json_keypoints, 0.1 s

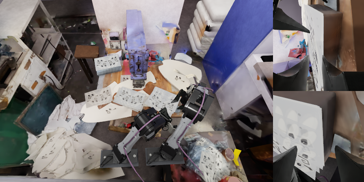R 332 -268 41, 27 46 -85, -48 -70 -53, 69. L 285 -179 61, 66 -69 -31, -26 18 -95, 22. Camera -93 26 1014, 50 -1 -87, -5 -100 -2
{"right": {"points": [299.2, -323.0, 142.2, 353.2, -237.0, 64.5, 310.9, -298.8, 17.2]}, "left": {"points": [205.7, -97.0, 97.8, 279.2, -175.7, 40.9, 290.1, -183.1, 80.6]}}

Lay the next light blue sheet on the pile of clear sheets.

{"right": {"points": [299.7, -320.6, 138.7, 354.7, -236.0, 60.4, 313.4, -297.7, 13.7]}, "left": {"points": [196.9, -91.2, 95.1, 270.5, -169.1, 37.2, 281.4, -176.9, 76.4]}}
